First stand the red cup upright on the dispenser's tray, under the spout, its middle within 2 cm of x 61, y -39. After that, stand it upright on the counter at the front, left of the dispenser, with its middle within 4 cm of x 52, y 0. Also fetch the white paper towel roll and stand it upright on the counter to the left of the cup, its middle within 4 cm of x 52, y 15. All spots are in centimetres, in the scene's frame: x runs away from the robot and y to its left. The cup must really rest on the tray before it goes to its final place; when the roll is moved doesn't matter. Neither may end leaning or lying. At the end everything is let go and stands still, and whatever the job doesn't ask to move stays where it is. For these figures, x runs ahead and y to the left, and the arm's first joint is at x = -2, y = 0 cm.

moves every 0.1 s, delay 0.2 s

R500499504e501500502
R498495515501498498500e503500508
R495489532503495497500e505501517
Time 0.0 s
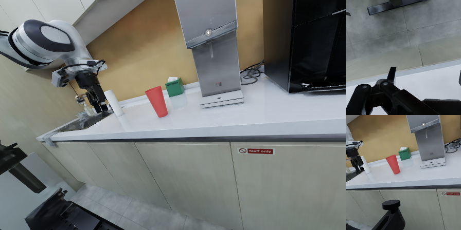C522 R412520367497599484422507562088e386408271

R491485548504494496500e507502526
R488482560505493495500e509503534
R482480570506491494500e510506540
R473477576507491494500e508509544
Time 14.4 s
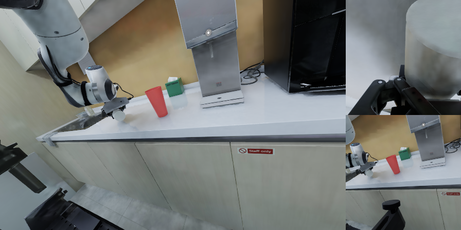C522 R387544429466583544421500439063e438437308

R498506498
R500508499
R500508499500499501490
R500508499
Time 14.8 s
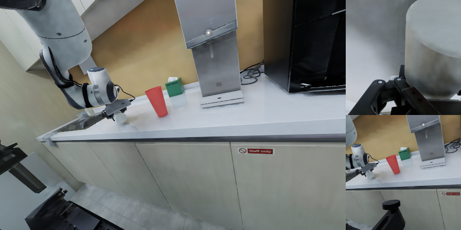C522 R387547427465583543422500437063e440438307

R501507499
R501504500
R499502501
hold
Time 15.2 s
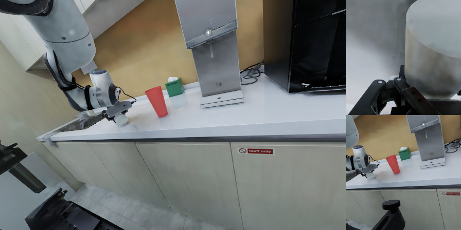C522 R388549427464583543423499436063e441440307

hold
hold
hold
R500500500500500500526
R500500500500500500526
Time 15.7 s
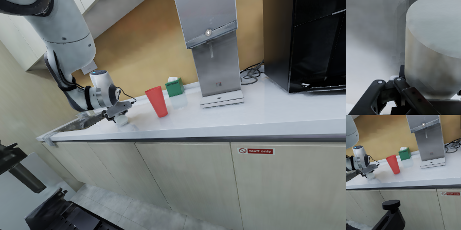C522 R388549427464583543423499436063e441440308

R500500500500500500525
R500500500500500500516
R500500500500500500506
hold
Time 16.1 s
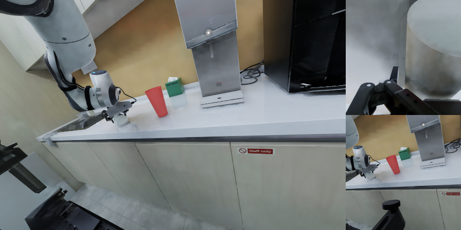C522 R388549427464583543423500436089e441440308

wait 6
R500493500494500495500
R500485500489499491500
R498476503485500487500
R496477504485500487500
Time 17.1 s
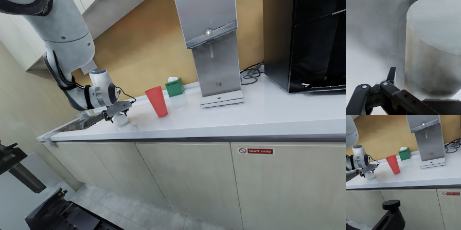C522 R388547427469588536423500436089e438437308

R495482505485500488500
R495483508485500488500
R494484510485501488500
R491484511485501488500
